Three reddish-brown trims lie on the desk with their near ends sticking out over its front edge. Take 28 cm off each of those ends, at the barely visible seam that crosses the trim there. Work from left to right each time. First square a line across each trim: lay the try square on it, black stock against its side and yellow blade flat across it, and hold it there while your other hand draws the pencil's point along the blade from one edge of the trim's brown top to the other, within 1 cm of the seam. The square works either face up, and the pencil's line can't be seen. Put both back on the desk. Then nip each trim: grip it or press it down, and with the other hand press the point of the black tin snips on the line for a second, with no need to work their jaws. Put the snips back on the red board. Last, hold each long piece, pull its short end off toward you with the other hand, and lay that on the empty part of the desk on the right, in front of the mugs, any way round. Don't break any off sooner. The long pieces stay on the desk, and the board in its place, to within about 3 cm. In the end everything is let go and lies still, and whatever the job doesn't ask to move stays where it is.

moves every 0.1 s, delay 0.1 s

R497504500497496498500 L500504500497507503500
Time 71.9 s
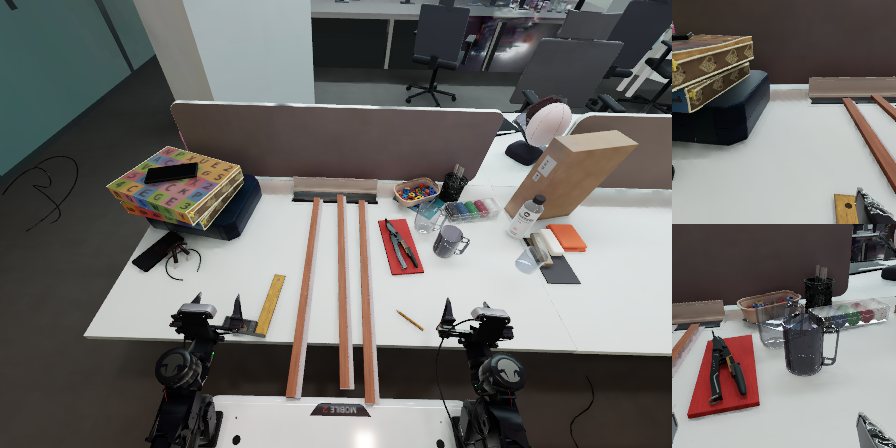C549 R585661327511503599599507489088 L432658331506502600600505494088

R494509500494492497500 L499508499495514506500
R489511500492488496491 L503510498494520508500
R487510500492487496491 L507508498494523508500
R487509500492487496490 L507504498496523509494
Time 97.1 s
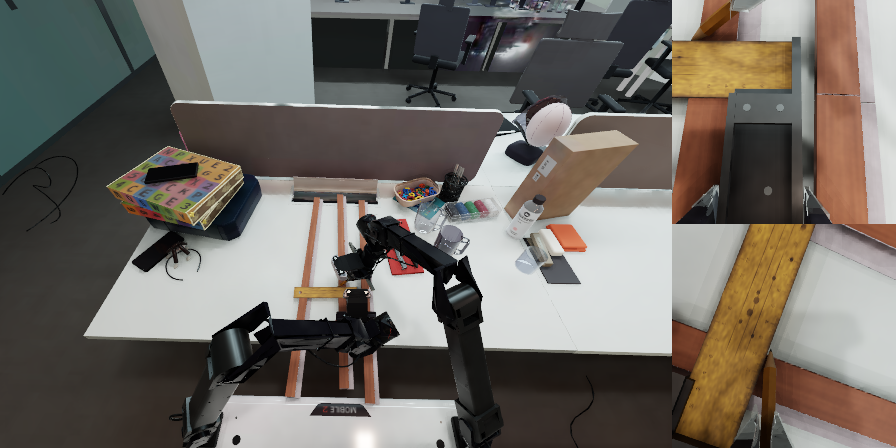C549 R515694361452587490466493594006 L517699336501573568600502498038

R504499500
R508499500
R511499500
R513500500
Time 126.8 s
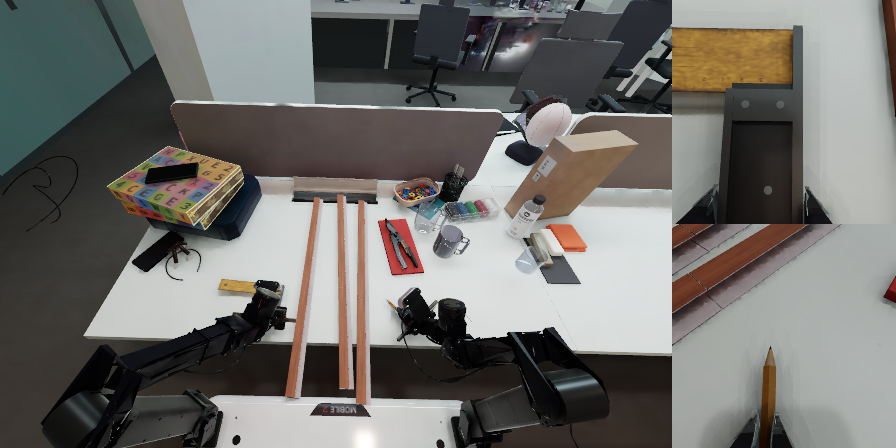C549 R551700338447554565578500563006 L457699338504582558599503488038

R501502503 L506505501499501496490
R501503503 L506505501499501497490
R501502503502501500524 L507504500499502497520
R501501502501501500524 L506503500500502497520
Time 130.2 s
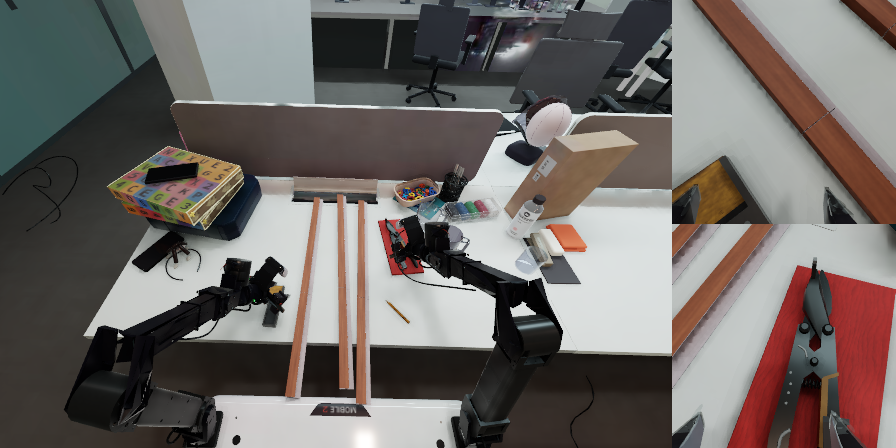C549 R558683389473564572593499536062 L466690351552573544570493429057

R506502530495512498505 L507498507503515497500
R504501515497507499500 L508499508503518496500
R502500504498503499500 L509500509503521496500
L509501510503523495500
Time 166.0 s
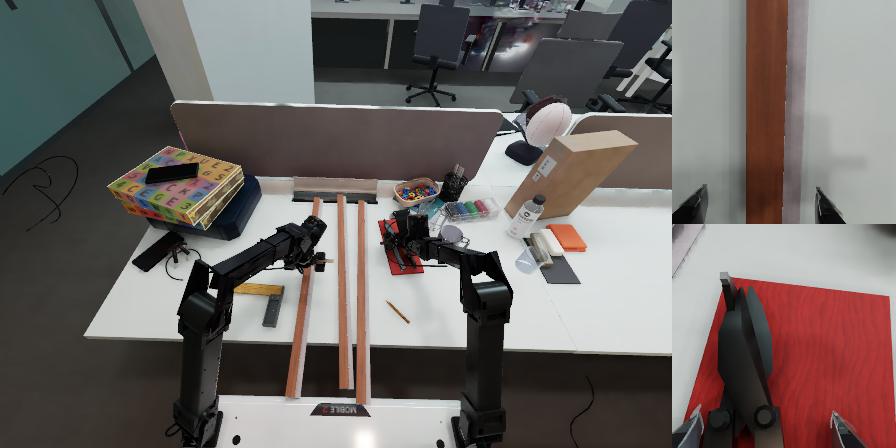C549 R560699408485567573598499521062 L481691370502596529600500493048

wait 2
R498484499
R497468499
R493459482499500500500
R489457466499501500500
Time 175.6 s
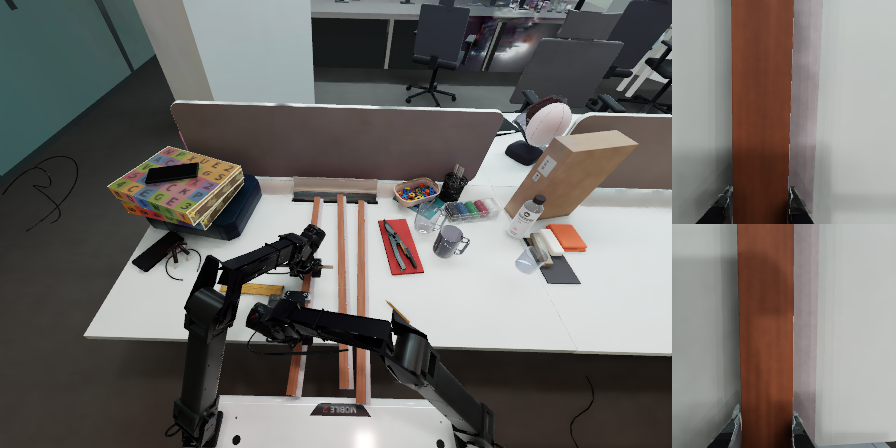C549 R479699321508594533599494492024 L481702371504596528600498494024

R494480485498498502490 L497502503
R494480484498498502490 L497503503
R493483485498498503490 L497504503
R493485485498498503490 L496505503
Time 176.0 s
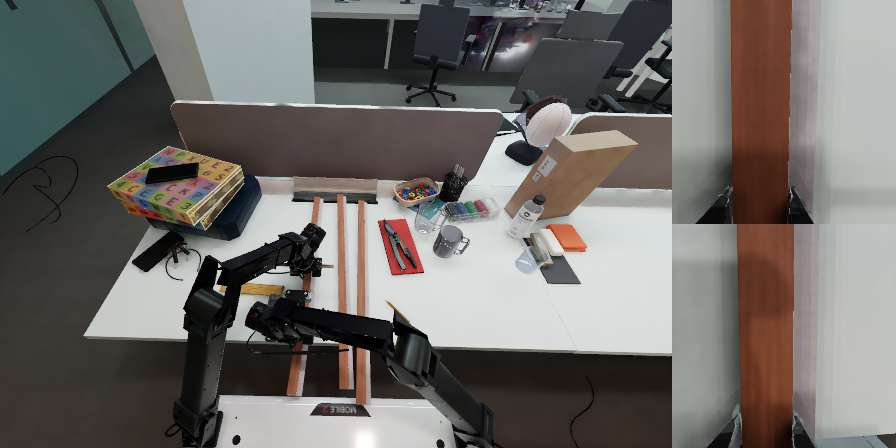C549 R480697321509594533599493491024 L481701371504596528600498494024

R493485485497498503490 L496505503
R493485485497498503490 L497505503
R493485485497497503490 L497505503
R492488486497497503490 L496506503
R496497502 L496503497
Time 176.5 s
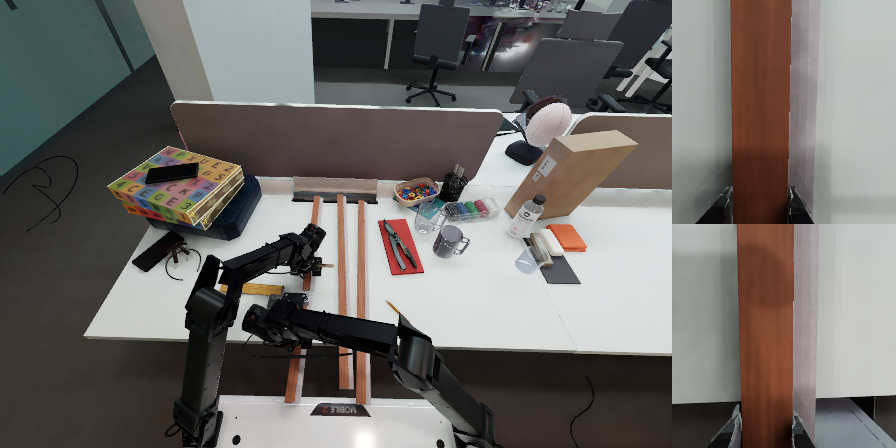C549 R478692315505595530600496495024 L481702373504595530600498494024

R506510512502503497490 L497499496
R506509509502502497490 L497499496
R502505503 L498500496
L498500497
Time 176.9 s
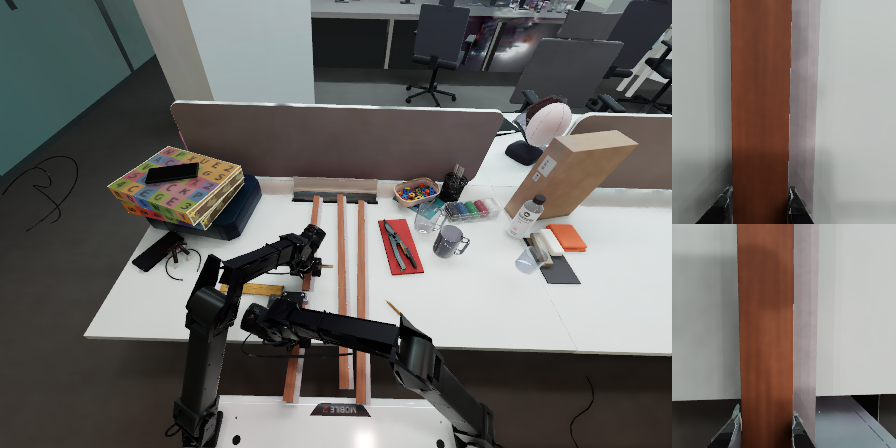C549 R478692316506595530600496494024 L481702373503595530600499494024

L499499497
L500499498
L501500498
hold
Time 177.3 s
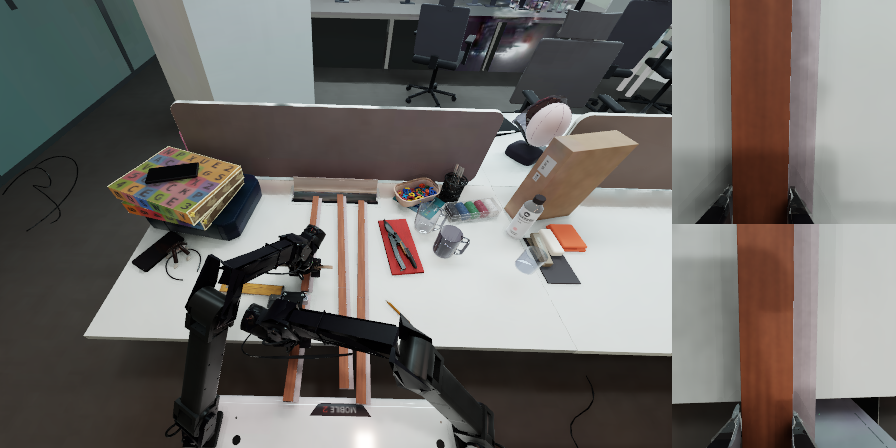C549 R478693316506595531600496494024 L480702372502596529600500494024

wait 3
R514495503500501500490
R527490506500503500490
R536484508500504501490
R522486507501503502490
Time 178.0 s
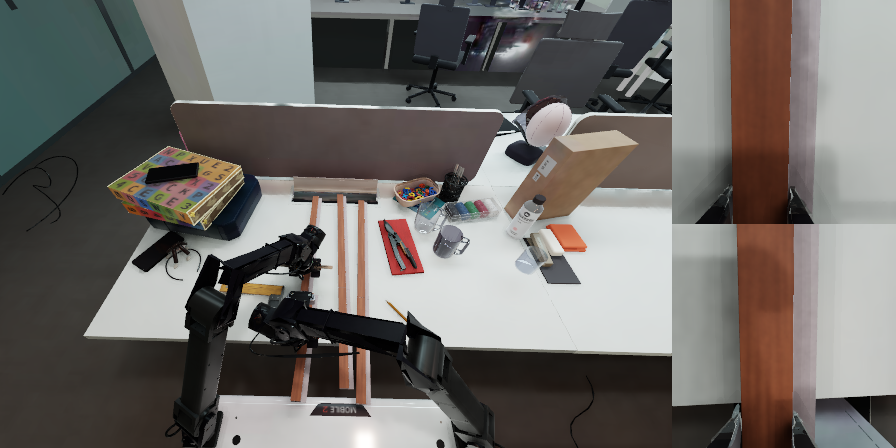C549 R485691317508595531599494492024 L480702372502596529600500494024

R523493507501506501490 L501500500500500500514
R529499507500509501490 L501499500500500500508
R538498511500513501490 L500499501500500500505
R525496509500510502490 L501499503
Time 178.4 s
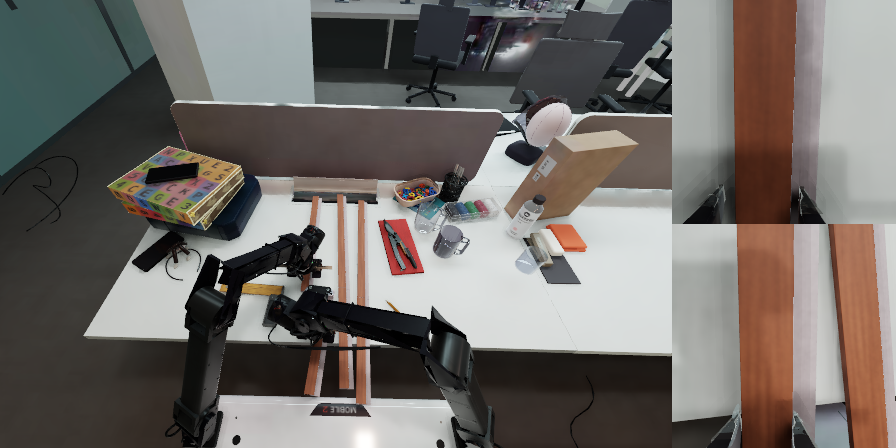C549 R495690320511595530598494483024 L480702371502596528600500494033

R524497508500509501490 L501498503501500500511
R529498508500511501490 L501496503501500500511
R538498511500514501490 L500496503501500500507
R525498508501510501490 L500497502
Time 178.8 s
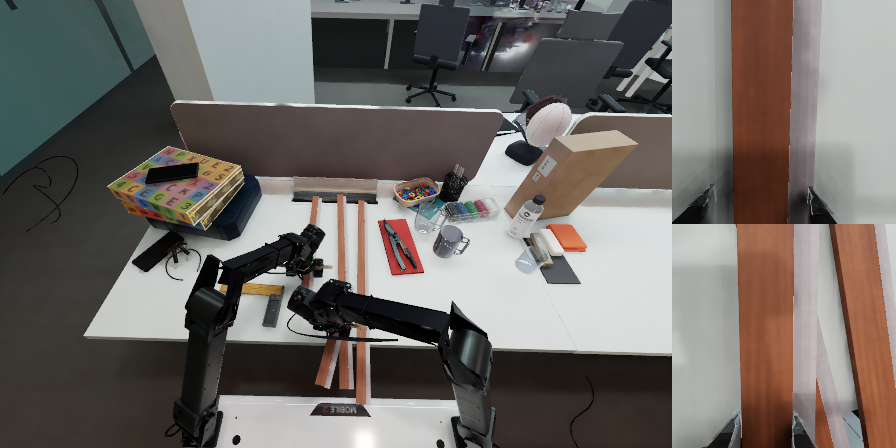C549 R506689324514595529595494471024 L480702371502596528600500494042

R524498507501509501490 L500491502
R530499508500511501490 L500483502
R539499511500514501490 L500479502
R526499507500510501490 L500483502
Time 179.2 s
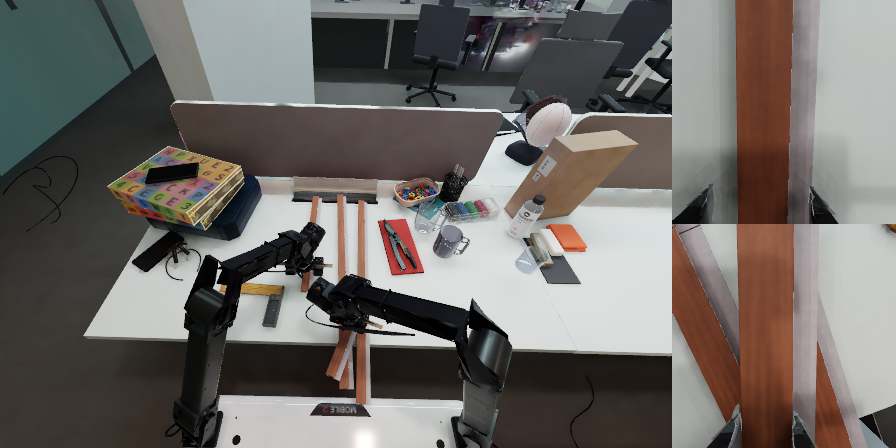C549 R518689327518595527591495458024 L480699371502596528600500494043

R524499506500509501490 L502483501
R529499508500511501490 L505481500
R538499510500514501490 L507476500
R525499506500509501490 L504482501
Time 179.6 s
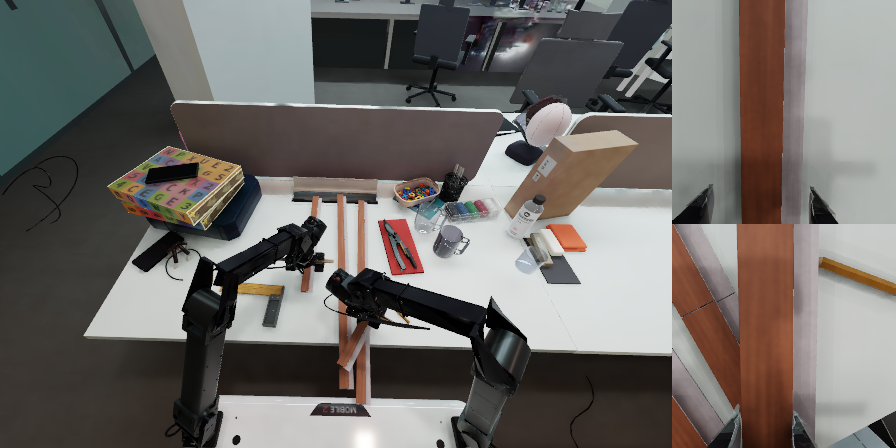C549 R529689330522595525584495446024 L481693371502596528600500494043

R524499506500509501490 L510490499
R530500508500511501490 L518495498501498501500
R539500510500513501490 L525497497
R525500506500509501490 L516500498
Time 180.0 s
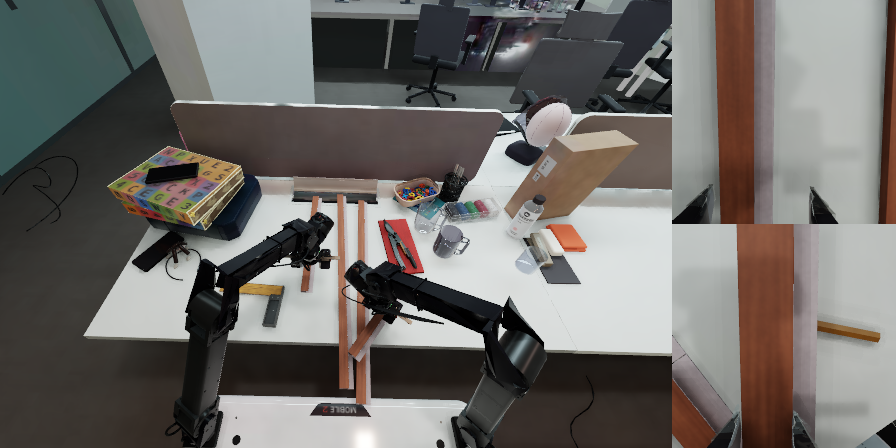C549 R540689334525594522576495435024 L487689371503596528600499494043

R523500505500508501490 L513500499501497501500
R529500507500510501490 L517499500501497501500
R538500509500513501490 L522499498501497501500
R525500506500508501490 L516500497
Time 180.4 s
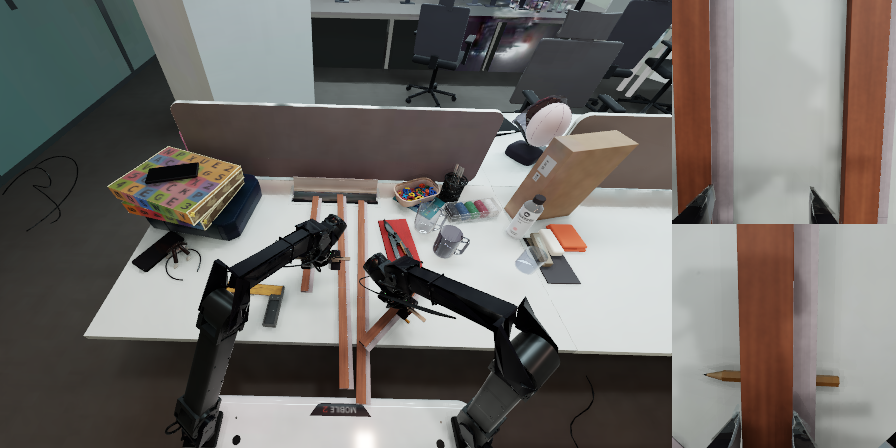C549 R551689337527594519567495426024 L494689370502596528600499496043

R523500505500508501490 L514500498501498501500
R529500507500510502490 L517499500502497502500
R537500509499513501490 L523499499502497502500
R524500505499508501490 L516500497
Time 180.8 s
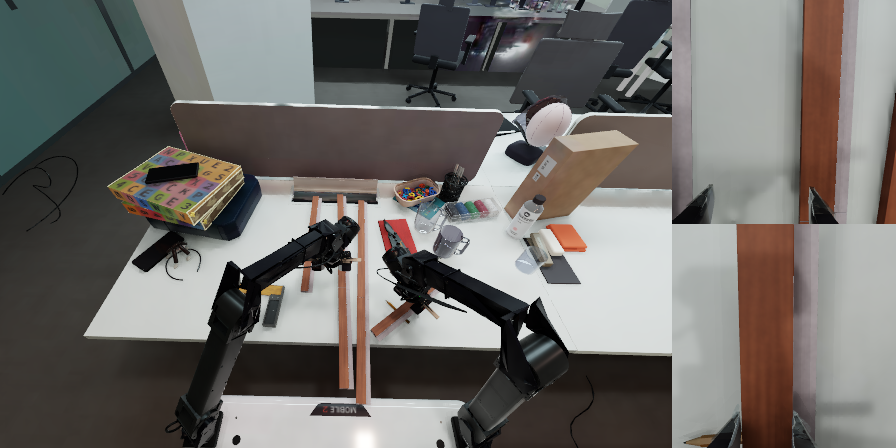C549 R562689340530594515556496417024 L502689368502596529600499497043

R522500505499508502490 L509504499501498501505
R528501507499510502490 L508507502501498501505
R537501510500512501490 L511510502
R524501506500508501490 L508506500
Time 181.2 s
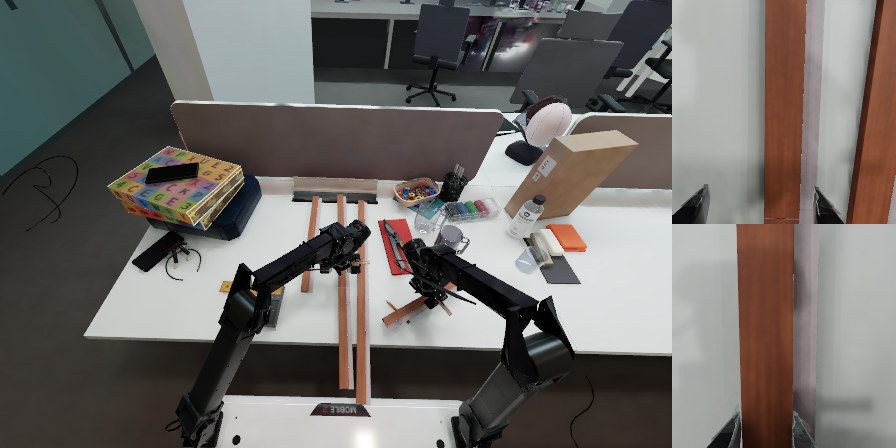C549 R573689343531594511544496411024 L507691367501596528600499498047

R523501506500508501490 L503502501
R528501508500510501490 L500498504
R536501510500512501490 L499499504
R523501507500508501490 L498499504
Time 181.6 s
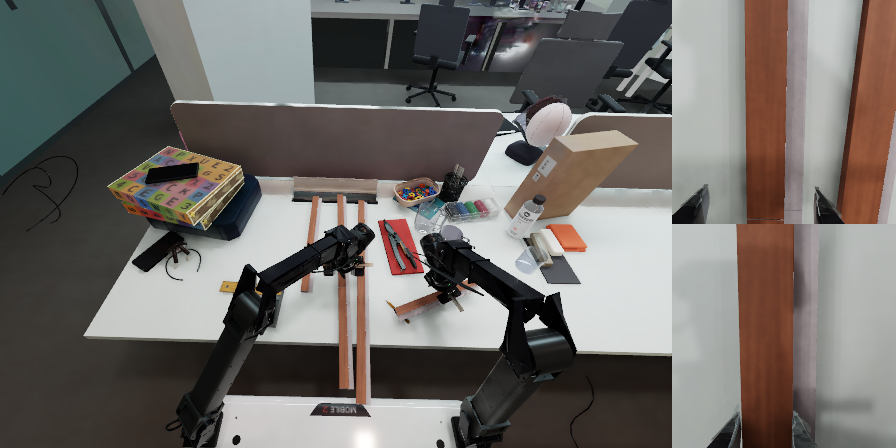C549 R584690347532594507532496406024 L509692366501596528600499498047

R523501507499508502490 L498500503
R528501508499510502490 L499500502
R537501509499513501490
R523501504499508501490
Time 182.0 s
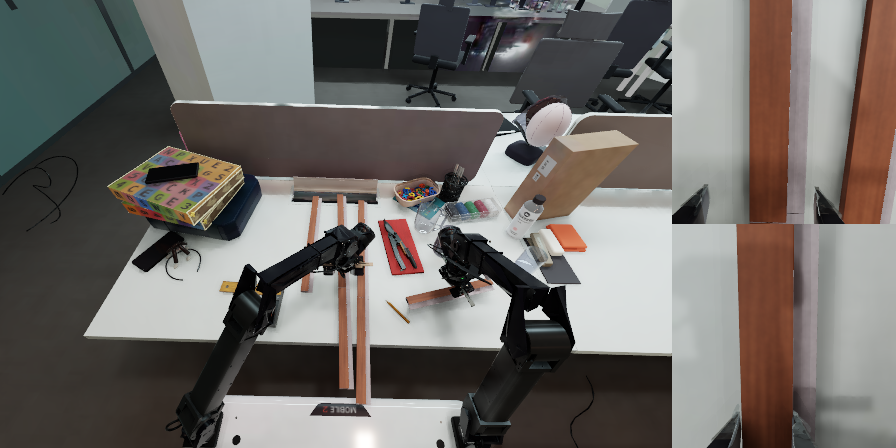C549 R595690350533594503520496402024 L509692367500596529600500498047

R523501505500508501490
R528501507500510501490
R535501509500512501490
R524501505499509501490
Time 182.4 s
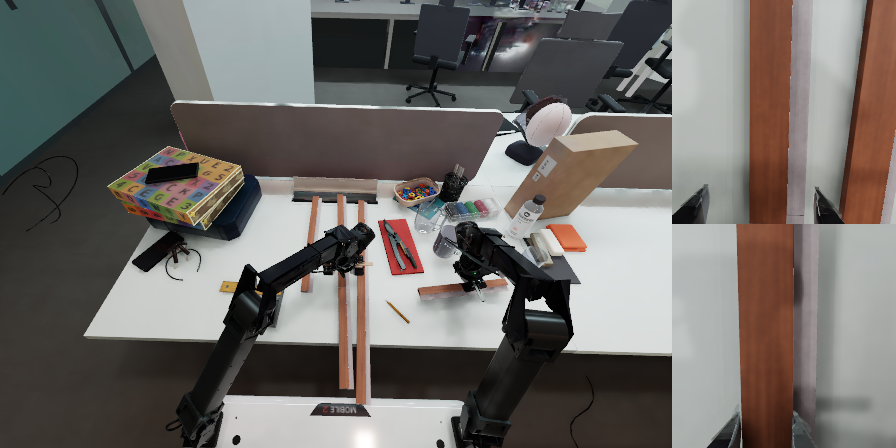C549 R606690354533594499508496400024 L509692367500596529600500499047

R517507503499507502490
R514512502500506502490
R514513502500506501490
R511510504501505501490
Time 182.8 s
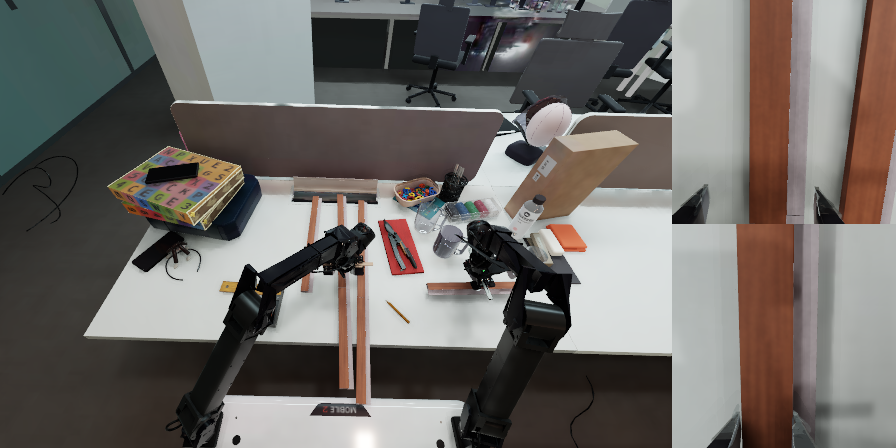C549 R614693355533594495499495400024 L509692367500596529600500499047

R505509503501503501490
R501509502
R500509500
R499509499
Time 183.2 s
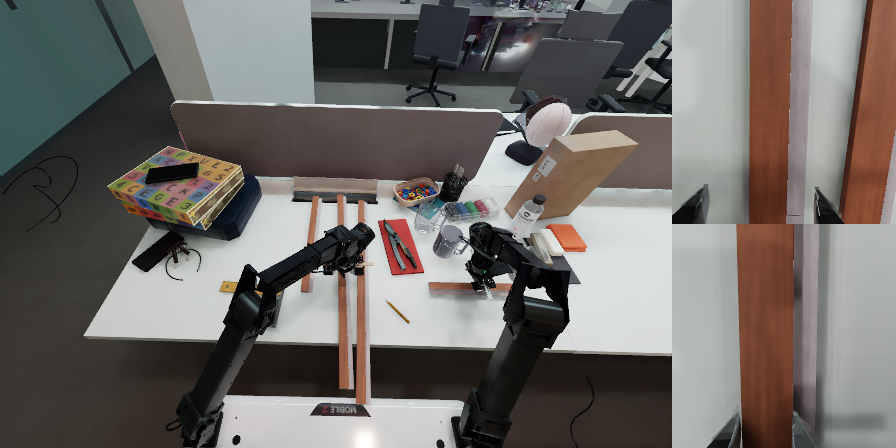C549 R616697356533594495497496400024 L509692367500596529600500499047

R499509499
R499509500
R499508500
R500504499500501501516
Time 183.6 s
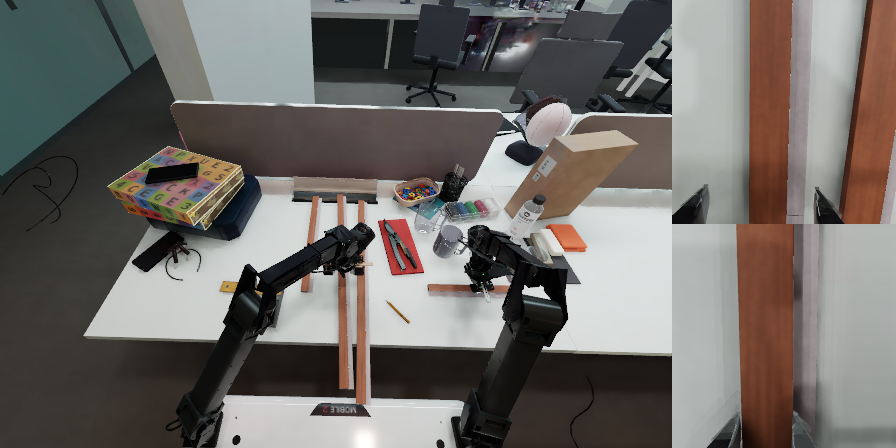C549 R616700356533594495497496400024 L509692367500596529600500499047

R500502499500501501516
R499502499500501501512
R499502499
R499501499
